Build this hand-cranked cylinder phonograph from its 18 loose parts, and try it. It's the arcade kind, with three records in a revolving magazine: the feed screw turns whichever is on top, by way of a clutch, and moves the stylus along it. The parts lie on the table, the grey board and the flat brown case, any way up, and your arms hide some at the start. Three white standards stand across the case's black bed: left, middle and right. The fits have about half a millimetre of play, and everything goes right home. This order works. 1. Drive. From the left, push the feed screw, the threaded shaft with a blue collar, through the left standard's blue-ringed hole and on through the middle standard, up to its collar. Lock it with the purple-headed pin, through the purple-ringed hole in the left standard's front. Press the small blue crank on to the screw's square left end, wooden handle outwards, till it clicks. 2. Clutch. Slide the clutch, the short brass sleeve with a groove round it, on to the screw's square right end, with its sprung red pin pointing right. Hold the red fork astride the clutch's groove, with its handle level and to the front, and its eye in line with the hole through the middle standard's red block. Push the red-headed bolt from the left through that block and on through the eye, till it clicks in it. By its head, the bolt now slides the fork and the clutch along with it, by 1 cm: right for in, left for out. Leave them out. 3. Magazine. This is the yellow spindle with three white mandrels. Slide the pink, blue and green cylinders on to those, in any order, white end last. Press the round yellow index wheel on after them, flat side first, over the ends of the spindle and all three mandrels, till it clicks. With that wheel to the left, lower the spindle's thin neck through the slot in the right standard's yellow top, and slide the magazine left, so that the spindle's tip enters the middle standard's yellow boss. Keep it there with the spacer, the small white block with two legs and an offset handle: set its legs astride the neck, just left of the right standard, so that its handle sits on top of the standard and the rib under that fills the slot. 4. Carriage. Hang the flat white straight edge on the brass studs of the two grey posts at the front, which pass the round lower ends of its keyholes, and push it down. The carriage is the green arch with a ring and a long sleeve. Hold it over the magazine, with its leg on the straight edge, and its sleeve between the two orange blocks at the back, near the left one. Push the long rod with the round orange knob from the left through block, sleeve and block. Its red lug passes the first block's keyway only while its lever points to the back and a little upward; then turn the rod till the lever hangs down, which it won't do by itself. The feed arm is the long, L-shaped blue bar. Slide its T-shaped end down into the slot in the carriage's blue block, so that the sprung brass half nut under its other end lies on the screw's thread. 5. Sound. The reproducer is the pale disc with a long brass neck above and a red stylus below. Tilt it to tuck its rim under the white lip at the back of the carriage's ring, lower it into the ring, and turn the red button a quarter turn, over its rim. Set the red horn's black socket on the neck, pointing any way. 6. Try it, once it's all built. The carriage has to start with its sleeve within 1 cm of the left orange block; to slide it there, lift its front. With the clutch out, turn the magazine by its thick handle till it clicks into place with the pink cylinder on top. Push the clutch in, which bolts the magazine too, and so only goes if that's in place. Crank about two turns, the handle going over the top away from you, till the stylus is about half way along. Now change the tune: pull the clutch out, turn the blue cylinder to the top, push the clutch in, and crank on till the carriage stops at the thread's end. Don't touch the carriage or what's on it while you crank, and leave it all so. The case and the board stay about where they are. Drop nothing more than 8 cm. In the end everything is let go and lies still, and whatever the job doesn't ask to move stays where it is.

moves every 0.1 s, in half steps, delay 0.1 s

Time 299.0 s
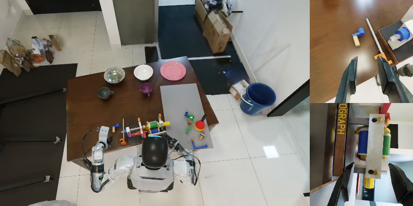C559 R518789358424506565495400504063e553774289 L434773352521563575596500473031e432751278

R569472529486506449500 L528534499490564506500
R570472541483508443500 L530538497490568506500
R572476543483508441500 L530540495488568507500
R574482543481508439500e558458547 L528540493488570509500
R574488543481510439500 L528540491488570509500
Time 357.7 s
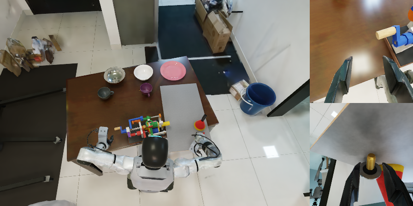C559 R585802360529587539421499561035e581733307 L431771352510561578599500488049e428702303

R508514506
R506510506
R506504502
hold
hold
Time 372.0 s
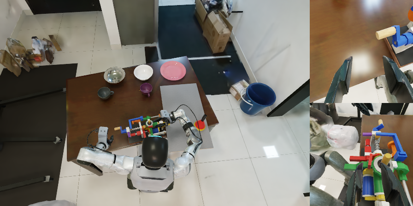C559 R502762366408532477476503597028e559741333 L431771352510561579599500488049e428702303

hold
hold
R494504500500506500500
R488508499500510500500
R478514495500516500500
R474520495498518500500
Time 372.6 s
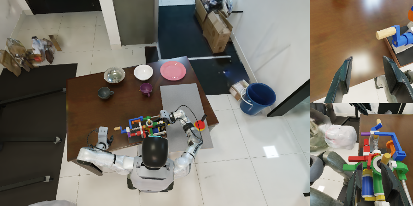C559 R501762366408532479479502598028e560741333 L431771352510561579599500488049e428702303

R474522493498514500500
R478518493498510500500
R482516495498508500500
R486514495498506500500
R490512496
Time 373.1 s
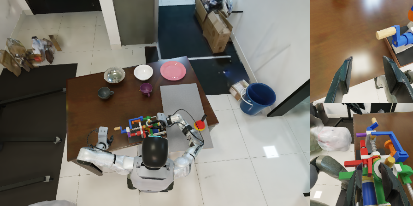C559 R496766365406532489489502599028e561743331 L431771352510561579599500488049e428702303

R488512495
R486512495
R486514495
R492510496
R498508498
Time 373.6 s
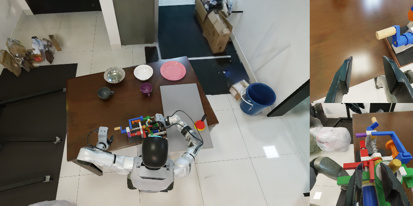C559 R493768364406532490490502599028e561745331 L431771352510561579599500488049e428702303

R500504498
R500504498
R498504498
R500504498
hold
R500502500500502498472
R500502500500502498472
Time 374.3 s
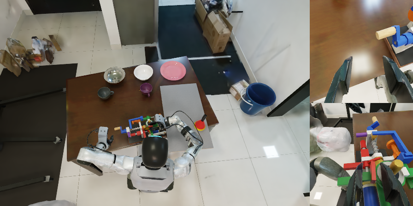C559 R493768364406532490491503600022e561745331 L431771352510561579599500488049e428702303

R500500498500500500485
R500500500500500500495
R500500500500500500495
R500500500500500500495
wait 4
R500500500500506500495
R500500502500510500495
R498500502500518500495
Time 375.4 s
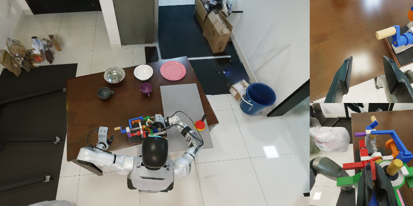C559 R493768364406533492492502600005e561745330 L431771352510561579599500488049e428702303

R498498504498524500495
R498498504498534500495
R500500504498540502495
R500500504498544502495
R500498504498544500495
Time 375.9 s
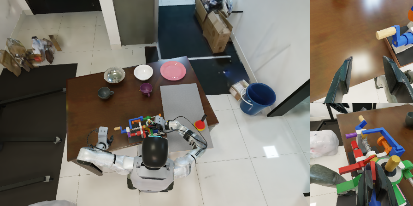C559 R493769365406532514515501599005e566745326 L431771352510561579599500488049e428702303

R500500504498544500495
R500500504498544500495
R502500504498544500495
R502500504498544500495
R504500504498544500495
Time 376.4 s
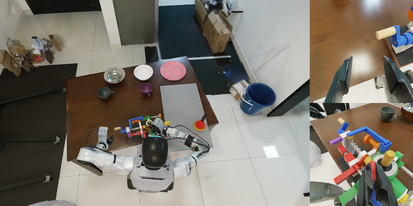C559 R493769366416533544547501588006e569747322 L431771352510561579599500488049e428702303

R504500504498544500495
R504500504498544500495
R504502504500546500495
R504502504500546500495e468542499
R506502504500546500495
